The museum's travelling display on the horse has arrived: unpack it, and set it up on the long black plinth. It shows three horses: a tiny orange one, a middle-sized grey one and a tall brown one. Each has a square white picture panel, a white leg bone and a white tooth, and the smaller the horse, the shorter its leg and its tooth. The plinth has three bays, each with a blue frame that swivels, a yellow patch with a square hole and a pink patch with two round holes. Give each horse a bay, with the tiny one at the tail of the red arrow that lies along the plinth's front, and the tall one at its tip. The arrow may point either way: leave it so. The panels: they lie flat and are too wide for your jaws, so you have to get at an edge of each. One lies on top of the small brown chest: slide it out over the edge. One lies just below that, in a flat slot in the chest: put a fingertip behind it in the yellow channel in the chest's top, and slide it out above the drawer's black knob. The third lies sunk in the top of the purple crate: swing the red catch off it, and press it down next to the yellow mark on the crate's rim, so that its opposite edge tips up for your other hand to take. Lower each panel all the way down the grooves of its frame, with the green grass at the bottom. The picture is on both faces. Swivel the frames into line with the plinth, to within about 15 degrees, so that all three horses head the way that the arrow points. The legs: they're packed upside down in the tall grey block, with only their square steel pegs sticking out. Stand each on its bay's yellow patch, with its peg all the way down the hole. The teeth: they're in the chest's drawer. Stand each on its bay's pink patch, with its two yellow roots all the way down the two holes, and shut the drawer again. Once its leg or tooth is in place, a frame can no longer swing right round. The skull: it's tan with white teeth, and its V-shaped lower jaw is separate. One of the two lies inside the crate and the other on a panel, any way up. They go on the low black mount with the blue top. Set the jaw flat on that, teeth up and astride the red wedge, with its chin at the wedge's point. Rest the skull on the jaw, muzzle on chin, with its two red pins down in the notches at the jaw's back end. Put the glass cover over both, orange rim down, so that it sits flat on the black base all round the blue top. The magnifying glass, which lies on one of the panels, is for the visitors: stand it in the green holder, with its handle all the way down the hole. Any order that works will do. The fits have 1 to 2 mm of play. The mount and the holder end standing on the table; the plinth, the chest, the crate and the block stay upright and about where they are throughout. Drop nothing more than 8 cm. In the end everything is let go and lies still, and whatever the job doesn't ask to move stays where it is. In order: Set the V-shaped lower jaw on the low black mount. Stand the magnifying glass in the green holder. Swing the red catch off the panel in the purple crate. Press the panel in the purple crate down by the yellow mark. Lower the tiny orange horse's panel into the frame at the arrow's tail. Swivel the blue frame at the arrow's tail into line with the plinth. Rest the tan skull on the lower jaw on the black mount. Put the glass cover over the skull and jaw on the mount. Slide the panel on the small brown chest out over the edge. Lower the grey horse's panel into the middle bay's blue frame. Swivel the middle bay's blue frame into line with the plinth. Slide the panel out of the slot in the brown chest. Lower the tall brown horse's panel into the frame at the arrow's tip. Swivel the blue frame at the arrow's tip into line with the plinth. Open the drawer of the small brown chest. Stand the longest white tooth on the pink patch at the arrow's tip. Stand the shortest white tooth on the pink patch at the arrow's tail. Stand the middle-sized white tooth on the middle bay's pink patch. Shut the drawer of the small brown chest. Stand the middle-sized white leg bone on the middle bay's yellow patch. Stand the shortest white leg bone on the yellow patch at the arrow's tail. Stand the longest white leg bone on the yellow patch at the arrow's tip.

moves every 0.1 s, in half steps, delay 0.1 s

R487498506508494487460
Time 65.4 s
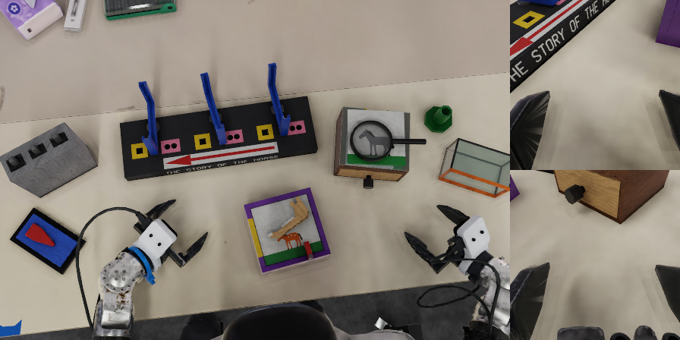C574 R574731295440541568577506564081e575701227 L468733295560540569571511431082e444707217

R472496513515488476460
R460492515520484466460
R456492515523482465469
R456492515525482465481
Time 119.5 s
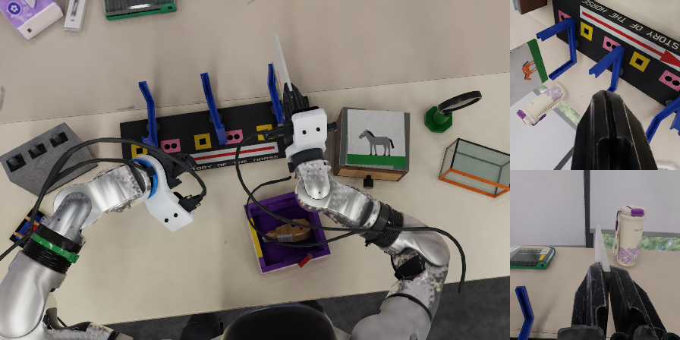C574 R510685339477499597597499523005e561693274 L472696311545576547425561474000e428660251

R498516498
R498516500
R500518500
R500520500
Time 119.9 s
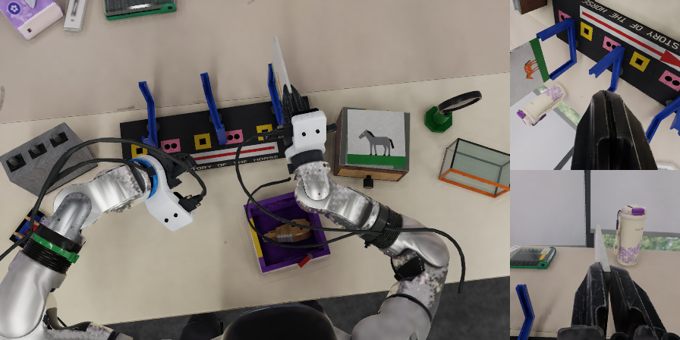C574 R509686339477499597597499523005e561694273 L472696311545576547425561474000e428660251

R500524500
R500520502
R498516500
R500514500
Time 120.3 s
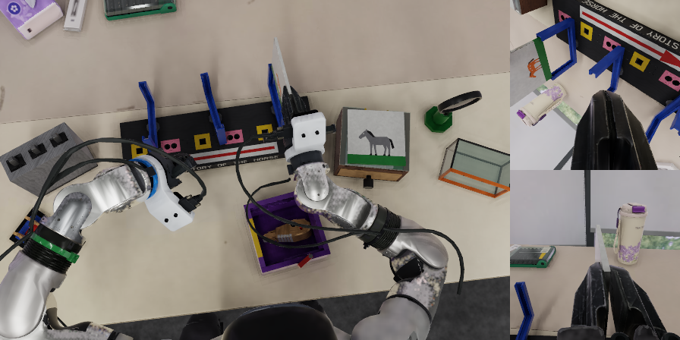C574 R509688339477499597597499523005e561695273 L472696311545576547425561474000e428660251

R500510498
R500510498
R500510500
R498510500
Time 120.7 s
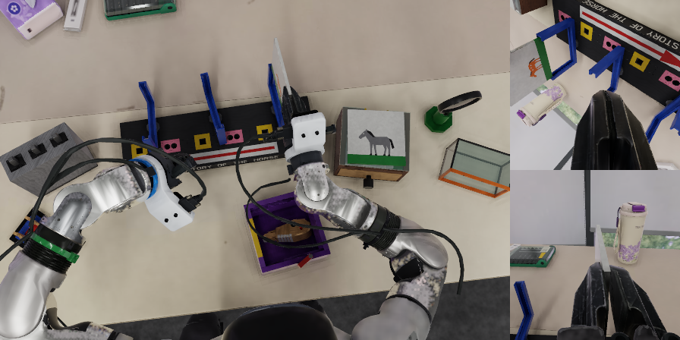C574 R510688339477499597597499523005e561695273 L472696311545576547425561474000e428660251

R498508500
R500506498
R500504498
R500504498
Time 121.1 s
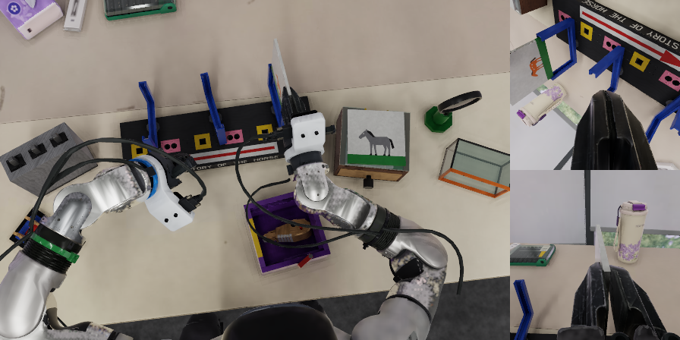C574 R509689340477499597597499523005e561695273 L472696311545576547425561474000e428660251

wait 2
R498504500
R498508500
R500522500
R500536502
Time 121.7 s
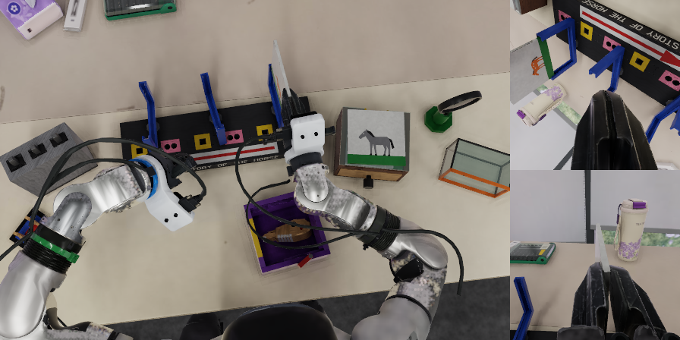C574 R509690339477500597597499523005e561696272 L472696311545576547425561474000e428660251

R500542504
R500540504
R500520504
R500516502506500501495
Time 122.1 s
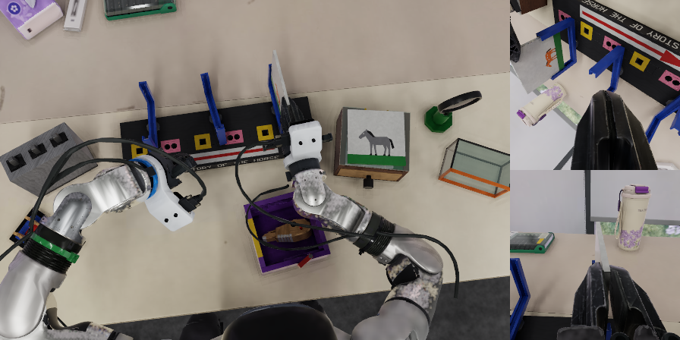C574 R509698339477502597597499523005e560699270 L472696311545576547425561474000e428660251

R500516502
R500518502
R500508504
R500506504
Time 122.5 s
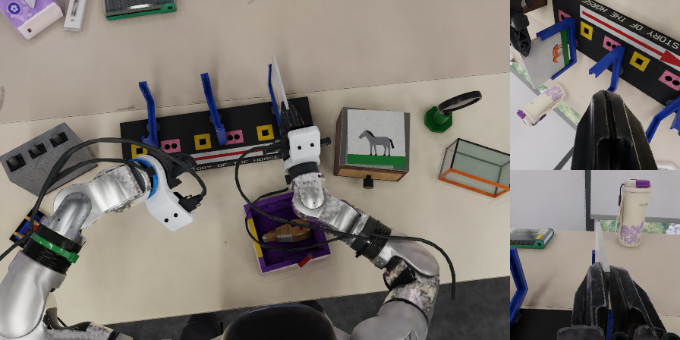C574 R509702339477501597597498523005e560701269 L472696311545576547425561474000e428660251

R500506504
R500508502
R500508502
R500508502
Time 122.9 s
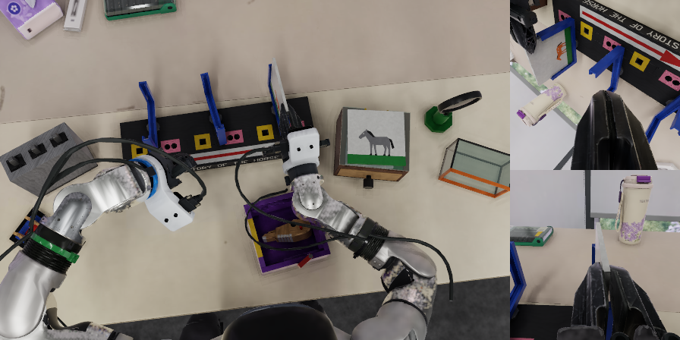C574 R509705339477501597597498523005e559702268 L472696311545576547425561474000e428660251

R498504502
R498504502
hold
hold
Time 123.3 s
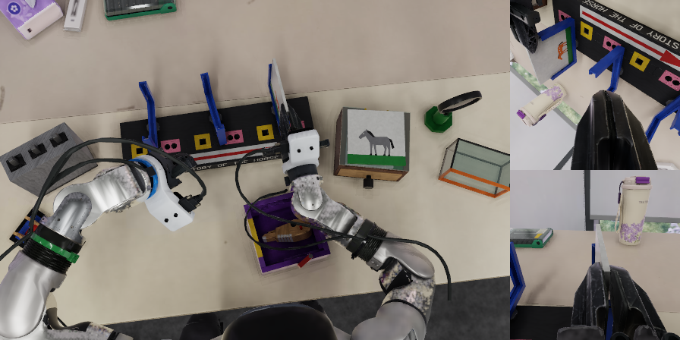C574 R510705340477499597597499523005e558703268 L472696311545576547425561474000e428660251

hold
hold
hold
hold
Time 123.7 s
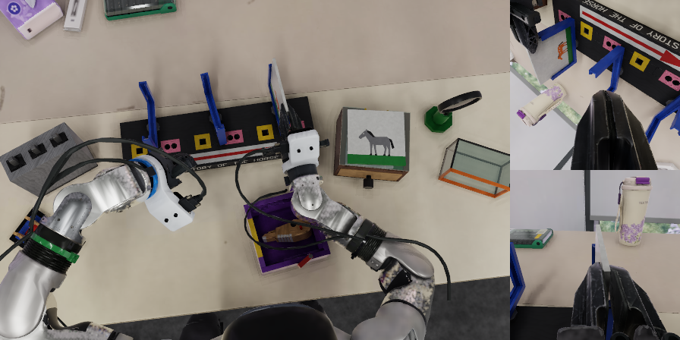C574 R509705340477499597597499523005e558703268 L472696311545576547425561474000e428660251

R500502500498500500514
R500502500498500500514
R500500500500500500511
R500492500
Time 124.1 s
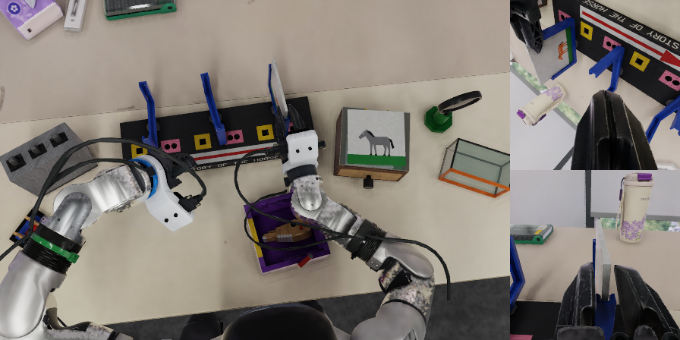C574 R509707340477501597597498523017e558703268 L472696311545576547425561474000e428660251

R500492500
R500494500
R500496500
R507496473
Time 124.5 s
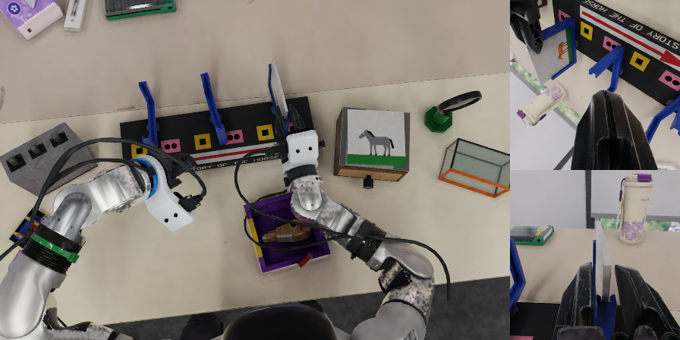C574 R509706340476500597597498524017e559703267 L472696311545576547425561474000e428660251

R515498443
R508496449
R495498457496490498500
R487504460491482495500
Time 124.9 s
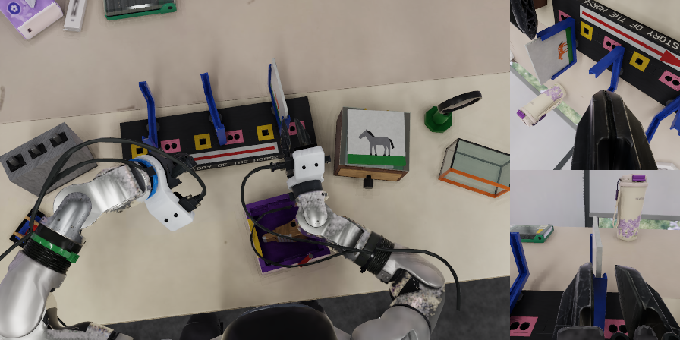C574 R511706333476499597597499524017e563703264 L472696311545576547425561474000e428660251

R482516464481474492482
R475518473477470493482
R472522482475470491494
R471520488475470491500
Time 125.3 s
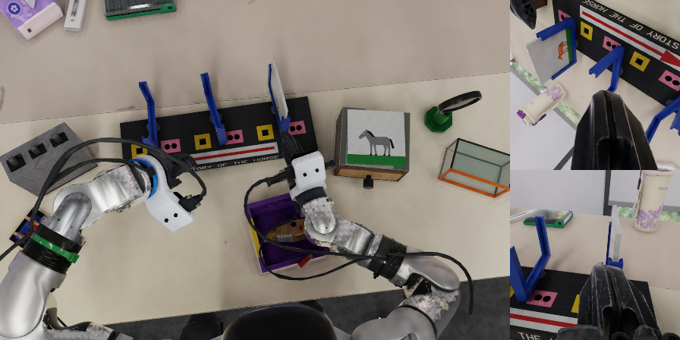C574 R509708327463509592593497537000e567700263 L472696311545576547425561474000e428660251

R481528510475476489500
R493532527475482489500
R502528531483492492500
R500522530489498495500
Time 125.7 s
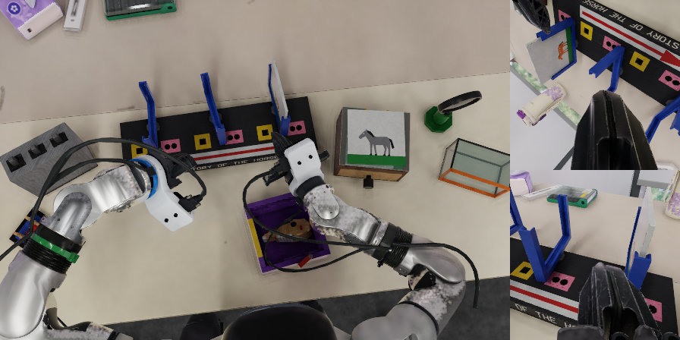C574 R505711329451523584586497551000e567696267 L472696311545576547425561474000e428660251

R495514528
R493510527
R495512522
R498510520
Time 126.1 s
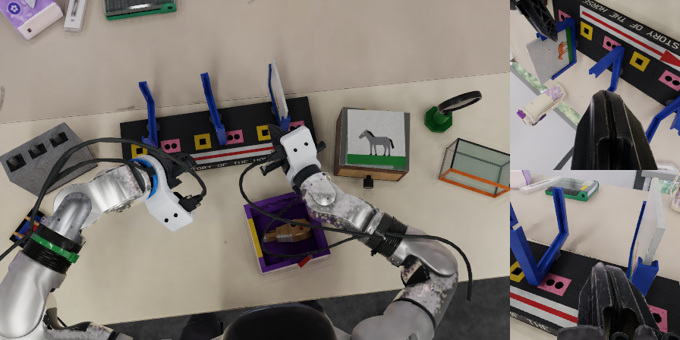C574 R503713333450526583585498552000e565696269 L472696311545576547425561474000e428660251

R496508520
R496504520
R496504518
R498502516
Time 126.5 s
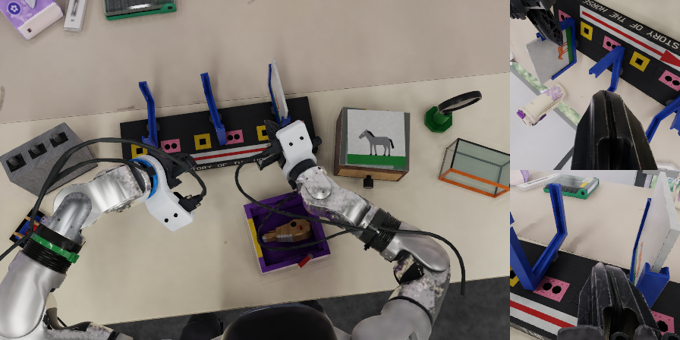C574 R502715335451527583585498552000e562696271 L472696311545576547425561474000e428660251

R501500510
R503498506
R501498504
R501498504
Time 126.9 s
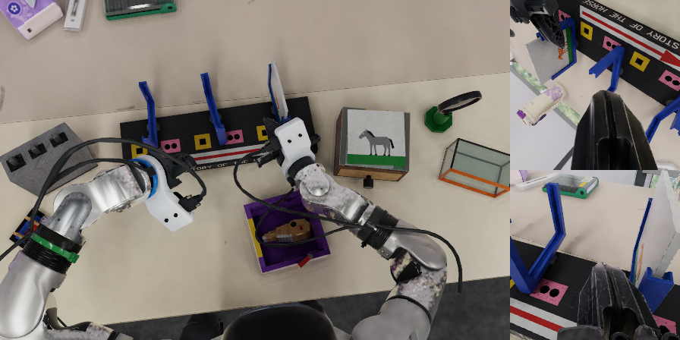C574 R501716337451527583586498552000e561697271 L472696311545576547425561474000e428660251

R501496504
hold
hold
hold
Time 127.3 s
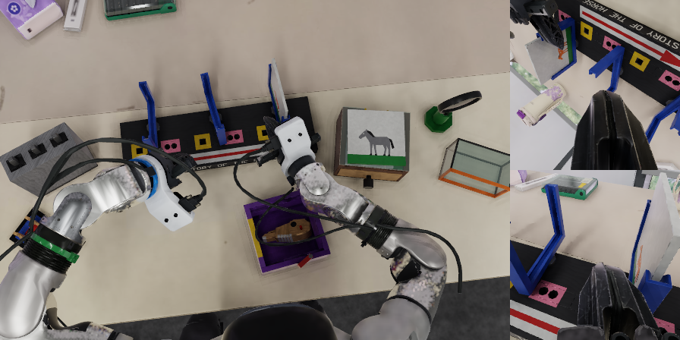C574 R501715337451527583586498552000e561696272 L472696311545576547425561474000e428660251

R522500503
R544500503
R559498511
R557494515
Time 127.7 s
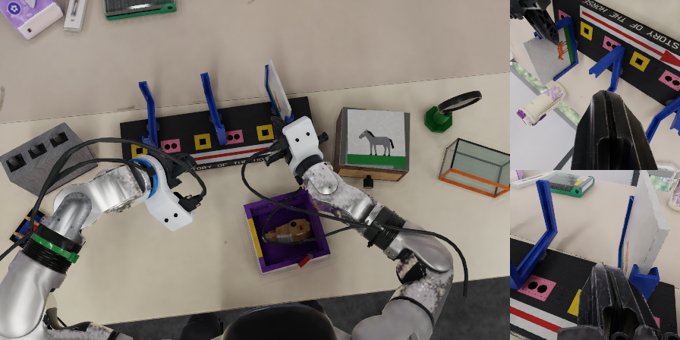C574 R506716338451528583585496552000e564695271 L472696311545576547425561474000e428660251

R547494526
R543498530
R535500529
R526498519
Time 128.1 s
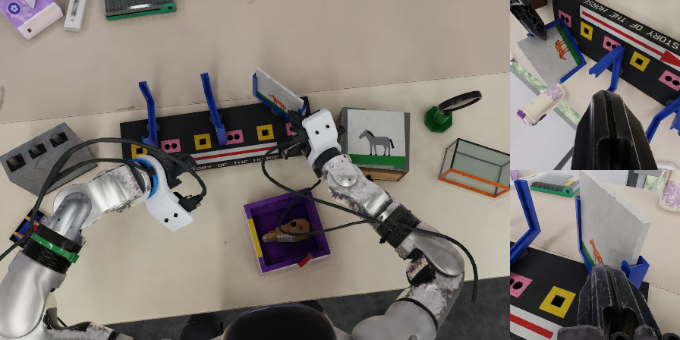C574 R513715341450527582585497553000e567694270 L472696311545576547425561474000e428660251

R520498521
R514496520
R513496524
R511498522
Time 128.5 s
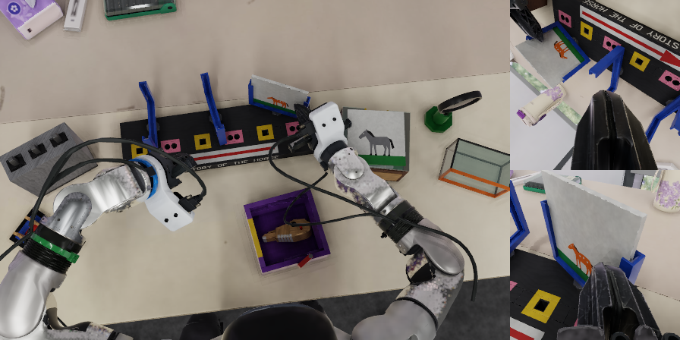C574 R515715344450528582585497553000e566693270 L472696311545576547425561474000e428660251

R512498520
R512498520
R510496517
R509496511
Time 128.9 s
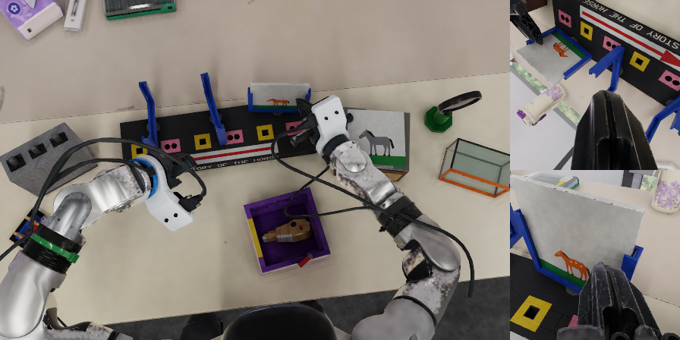C574 R516716347450528582585498552000e565693272 L472696311545576547425561474000e428660251

R507496507
R503496504
R505496505
R503496504
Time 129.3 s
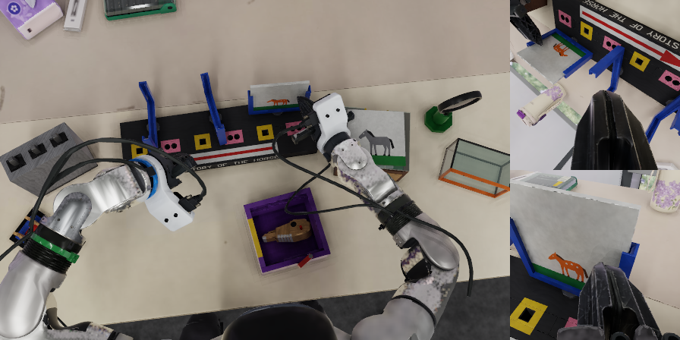C574 R517716348450528582585498552000e565693272 L472696311545576547425561474000e428660251

R504496502
R502496502
R502496502
hold
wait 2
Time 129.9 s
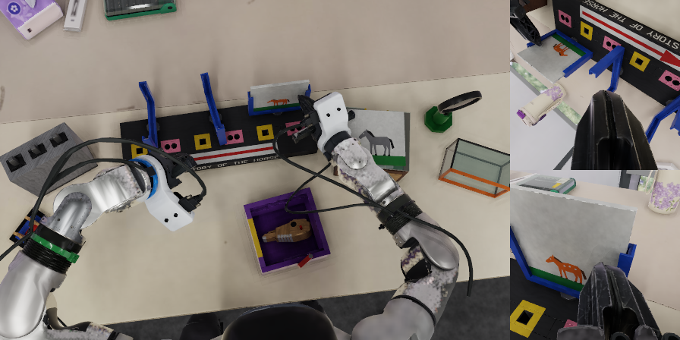C574 R517715348451527583586498552000e565692271 L472696311545576547425561474000e428660251

hold
R515494474
R530486449
R527484447
R496486449497486496500
R478494449492476485500
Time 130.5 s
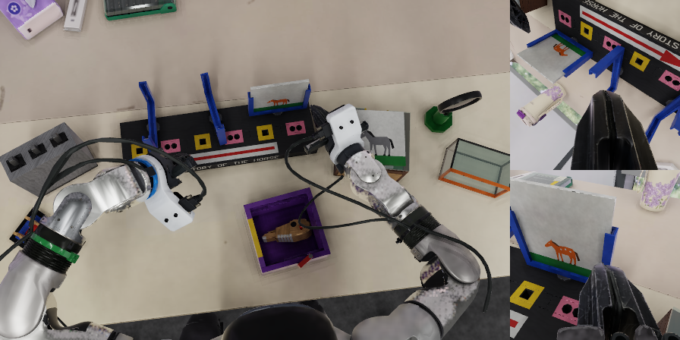C574 R522713342451527583586496552000e571690267 L472696311545576547425561474000e428660251

R481508445487470474540
R479518443481468471540
R483522445479470471540
R485524446477470471523
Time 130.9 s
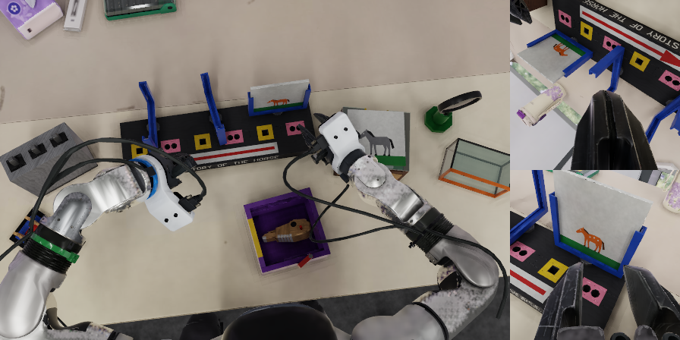C574 R519711334443538573575487565037e575684266 L472696311545576547425561474000e428660251

R489524444477470471511
R493524445477470471500
R497524443478472469500
R497524441478472469500
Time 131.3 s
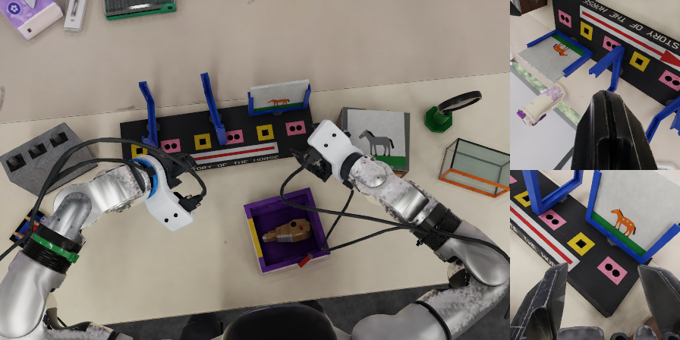C574 R517713326439555557559483579053e576678267 L472696311545576547425561474000e428660251

R499524439478472467500
R501524440480472469500
R503524442480472467500
R505522440480472467500
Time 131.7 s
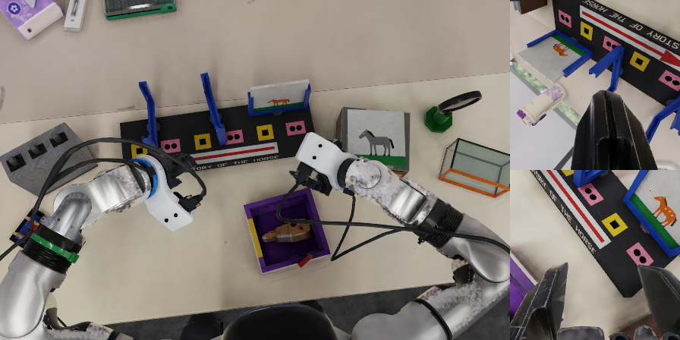C574 R516714316441570540540482590053e576673269 L472696311545576547425561474000e428660251

R507522440480474465500
R508522436480474467500
R508522438480474467500
R508520438480472467500
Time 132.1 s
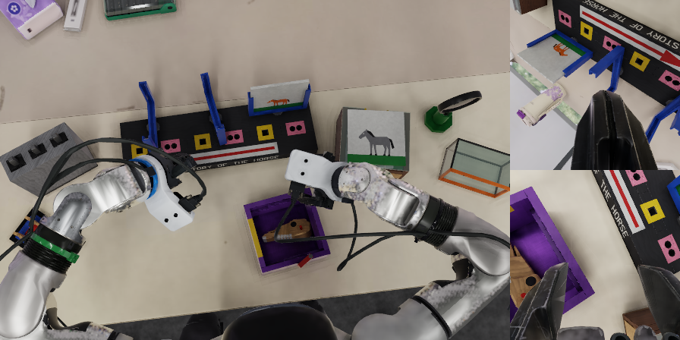C574 R516714307449583524521484597053e574669271 L472696311545576547425561474000e428660251

R510520439480472465500
R512520439480472465500
R512526439480474465500
R511528445482476469500
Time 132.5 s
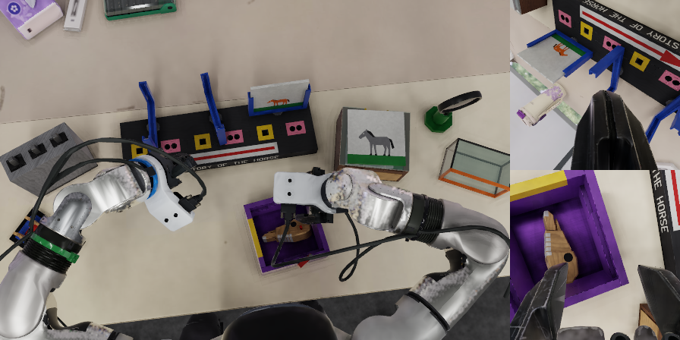C574 R516715297462592508500491600053e570666275 L472696311545576547425561474000e428660251

R511524461485484478500
R511528477490488481500
R510530485494490483500
R507532489494492483500
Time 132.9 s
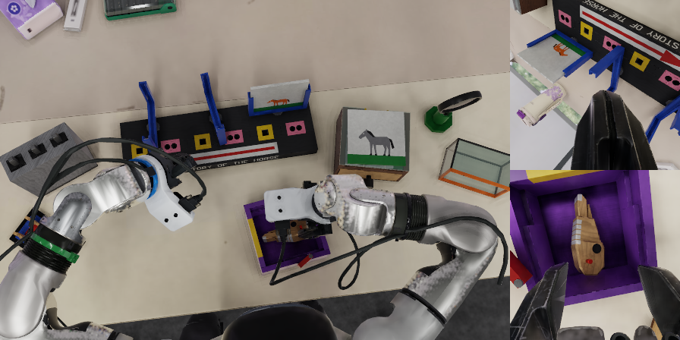C574 R517719291474596499488498599053e567665278 L472696311545576547425561474000e428660251

R509526491496494485500
R507524493496494487500
R509522495498496488500
R510522497497498492500
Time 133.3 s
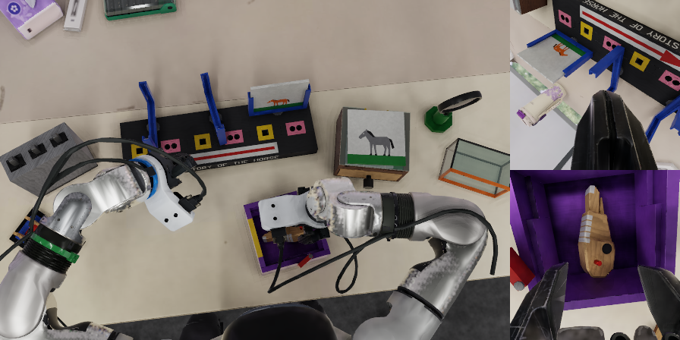C574 R517722289480598496482501598053e564666280 L472696311545576547425561474000e428660251

R516518500497500494500
R514514502
R510512499
R506508497
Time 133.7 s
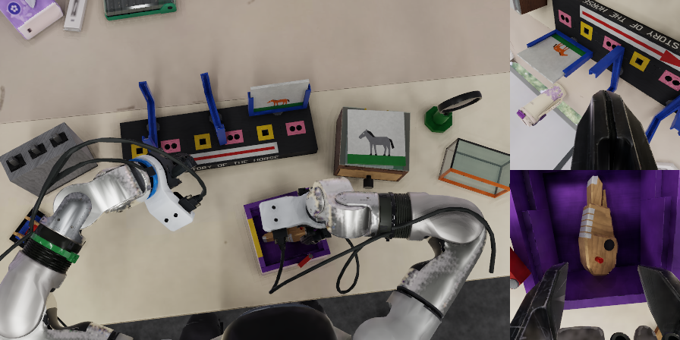C574 R518724289483598495480501598053e564666280 L472696311545576547425561474000e428660251

R504508497
R504508497
R504508497
R504506499
R502504498
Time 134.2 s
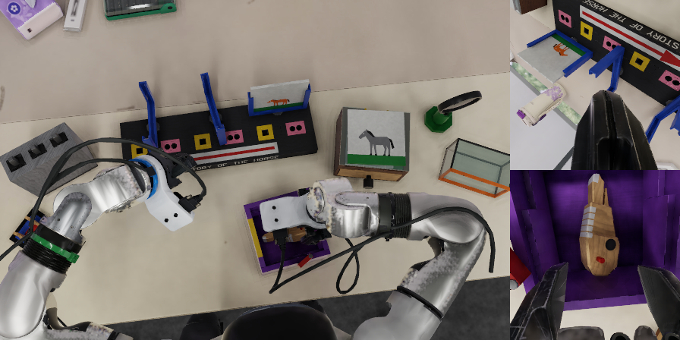C574 R519725289483598495481502598053e564667280 L472696311545576547425561474000e428660251

hold
hold
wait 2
R496518500
R494530499
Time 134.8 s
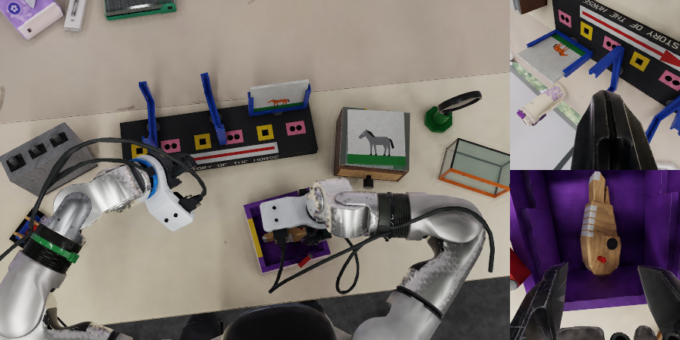C574 R519725289484599494481503598053e564667280 L472696311545576547425561474000e428660251

R492536501502498502500
R494524503
R494520503
R496518503
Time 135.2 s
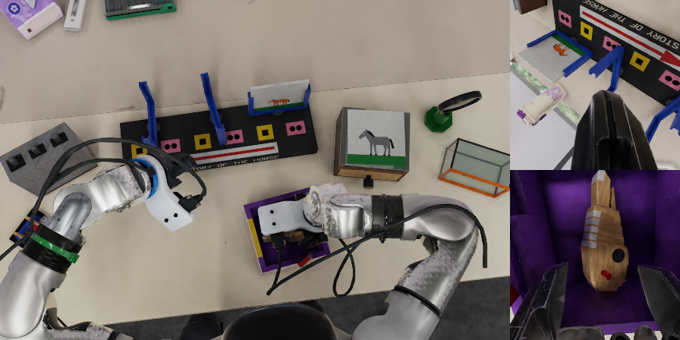C574 R518731288483598494481503598053e563671281 L472696311545576547425561474000e428660251

R496516501
R496516501
R496516501
R496516501
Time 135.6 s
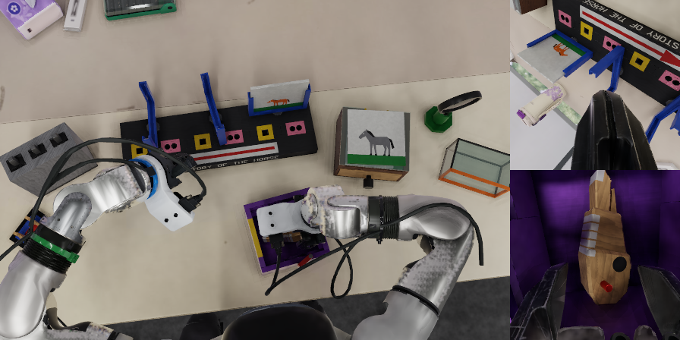C574 R517734288483598494481503598053e562673281 L472696311545576547425561474000e428660251

R496512501
R498506502
hold
R498498500500500500460
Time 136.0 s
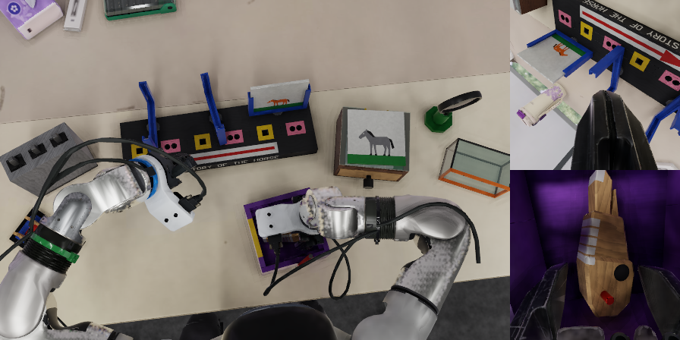C574 R517736288483598494481503598053e562674281 L472696311545576547425561474000e428660251

R500498500500500500460
R500498502500500500460
R500498500500500500462
R500498502500500500462
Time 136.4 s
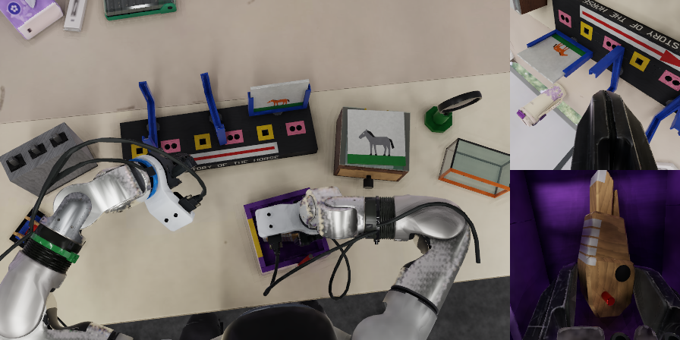C574 R517736288483598494481503598038e561674281 L472696311545576547425561474000e428660251

R498498502500500500462
R500498500
hold
hold
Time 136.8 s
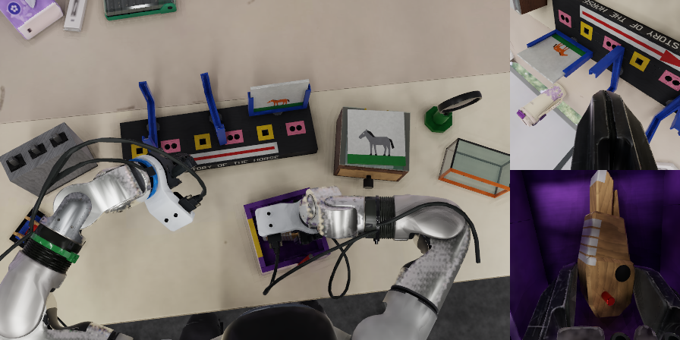C574 R517736289483598494481502598038e561673281 L472696311545576547425561474000e428660251

hold
R500476500 L504500497489492489540
R500454500 L509500495481486477540
R500438498 L513498494474480469534
R499436496 L513500494470478468515
R499434496 L513500494470478468500
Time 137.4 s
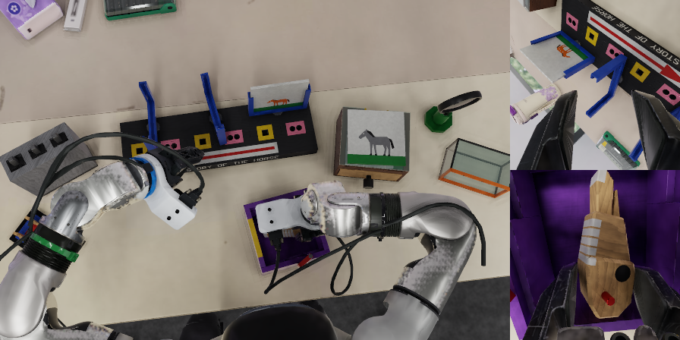C574 R517728289484599495481502598038e562669281 L474695310551575543435566462042e428661251

R499434496 L513500494470480468500
R491446511511492505490 L511500493470480468500
R483458524525486511490 L511498493468480468500
R475470535534480514490 L511498493468480468500
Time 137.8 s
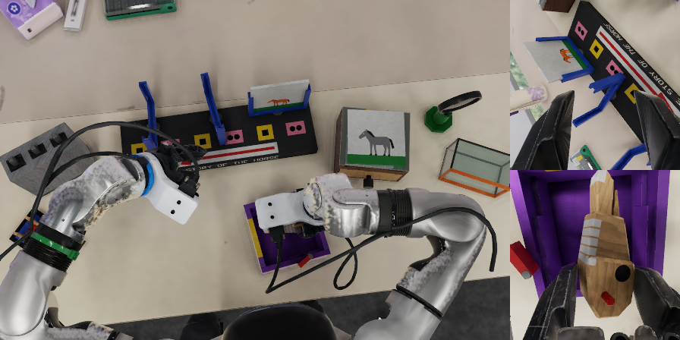C574 R517717290483598498478499598038e563662281 L476694309559571537453568444044e428661251

R473472541540480517490 L511498493468480466500
R472476543542480517490 L511498495468480468500
R475476541542480515490 L509496495468480468500
R473478539540478515490 L509496495468482468500
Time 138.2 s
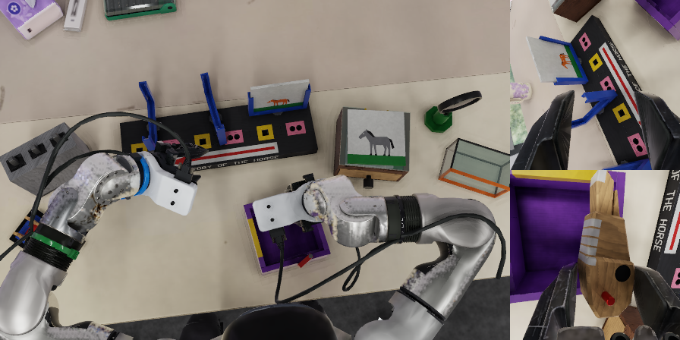C574 R513713296473595517469475592038e565661279 L478694309568566532473563427044e428662251

R475480537540480515490 L507496495468482468500
R475480537542480515490 L506496497470482468500
R476478533543480513490 L509494495468482468500
R476476533543482513490 L509496495468482466500
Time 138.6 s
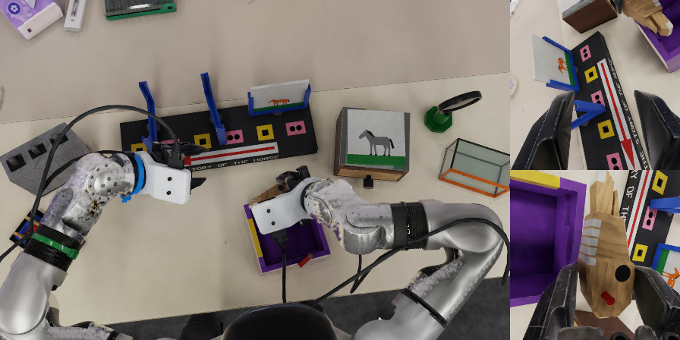C574 R509710302462586534462452579038e567661277 L479693308576558529492552415044e428663251

R476476531543482513490 L506494497468482466500
R476476531543482513490 L506496497468482468500
R476476529543482513490 L506494499468482468500
R476474527543484513490 L506496499468482468500
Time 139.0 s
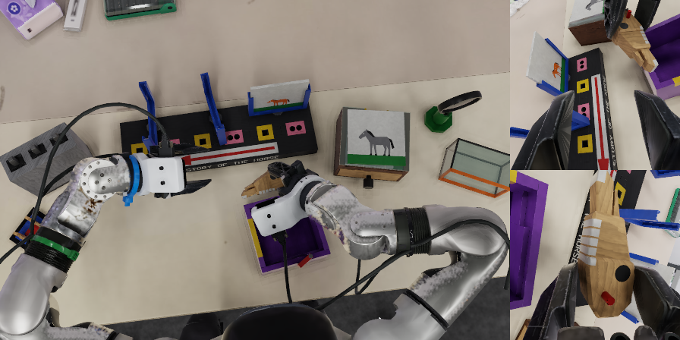C574 R505706307451572549459431560038e569662276 L480692308583548528510536407044e427664250

R479472526545484514490 L506496499468484466500
R479472522545484512490 L508496501470484468500e498520498
R479472520545486512490 L508496503470482468500
R478470517545486512490 L507492505470482468500
